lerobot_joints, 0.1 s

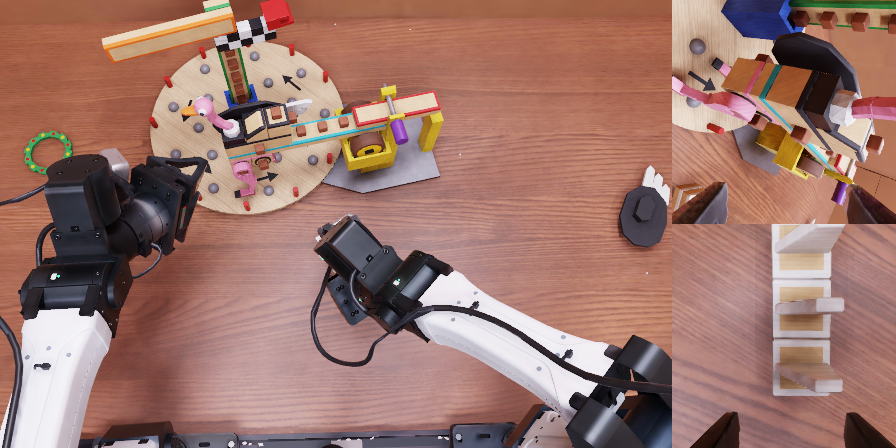R joints 47 90 52 -33 5 15, 239 -22 77, 29 18 -94, 51 -86 0, 43. L joints 2 68 47 -19 27 -69, 343 188 214, 70 -43 -57, 49 -30 82, 49. Camera 48 24 895, 32 -2 -95, -3 -100 1
{"right_j1.pos": 47.0, "right_j2.pos": 90.0, "right_j3.pos": 52.2, "right_j4.pos": -32.9, "right_j5.pos": 5.0, "right_j6.pos": 14.6, "right_grip.pos": 47, "left_j1.pos": 2.1, "left_j2.pos": 67.5, "left_j3.pos": 46.5, "left_j4.pos": -19.1, "left_j5.pos": 27.0, "left_j6.pos": -69.0, "left_grip.pos": 54}

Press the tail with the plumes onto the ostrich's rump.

{"right_j1.pos": 47.0, "right_j2.pos": 89.9, "right_j3.pos": 51.1, "right_j4.pos": -32.6, "right_j5.pos": 5.7, "right_j6.pos": 14.9, "right_grip.pos": 49, "left_j1.pos": 2.1, "left_j2.pos": 67.5, "left_j3.pos": 46.5, "left_j4.pos": -19.1, "left_j5.pos": 27.0, "left_j6.pos": -69.0, "left_grip.pos": 54}
